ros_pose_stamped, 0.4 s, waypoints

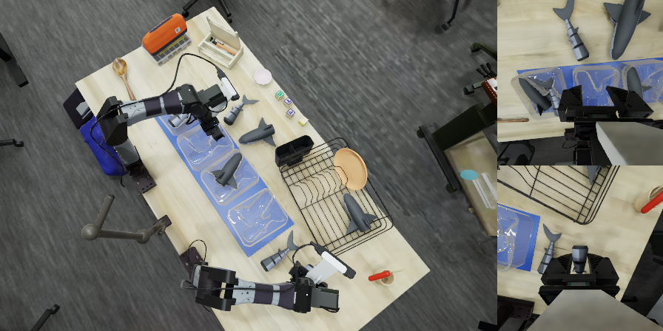R 330 -469 94, 39 7 -92, 30 -95 6, 45. L 354 193 109, 19 -6 -98, -10 -99 4, 75. Camera 180 -306 1258, 16 24 -96, 82 -57 0
right_pose: {position: {x: 0.3297, y: -0.4690, z: 0.0940}, orientation: {x: -0.967, y: -0.153, z: -0.204, w: 0.004}}
right_gripper: {position: 0.0446}
left_pose: {position: {x: 0.3543, y: 0.1928, z: 0.1088}, orientation: {x: 0.994, y: -0.049, z: 0.099, w: 0.023}}
left_gripper: {position: 0.0748}

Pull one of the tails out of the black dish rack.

right_pose: {position: {x: 0.2872, y: -0.4841, z: 0.1185}, orientation: {x: -0.897, y: -0.412, z: -0.154, w: 0.050}}
right_gripper: {position: 0.0000}
left_pose: {position: {x: 0.4489, y: 0.0987, z: 0.1026}, orientation: {x: 0.994, y: -0.102, z: 0.043, w: 0.006}}
left_gripper: {position: 0.0757}
